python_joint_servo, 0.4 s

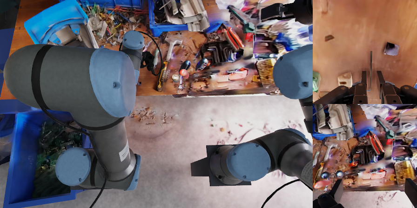R joints -73 -53 -111 -78 83 15, 368 -334 483, 48 2 -88, 0 -100 -2, 88. L joints -97 -110 -130 -33 99 67, 410 137 20, -4 17 -99, -97 -25 0, 17. Camera -37 10 985, 31 0 -95, -2 -100 -1
right.servo_j([-1.268, -0.932, -1.945, -1.354, 1.447, 0.261])
right.gripper.move(0.088)
left.servo_j([-1.687, -1.916, -2.273, -0.581, 1.728, 1.178])
left.gripper.move(0.017)

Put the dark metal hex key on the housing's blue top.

left.servo_j([-1.685, -1.922, -2.273, -0.574, 1.730, 1.180])
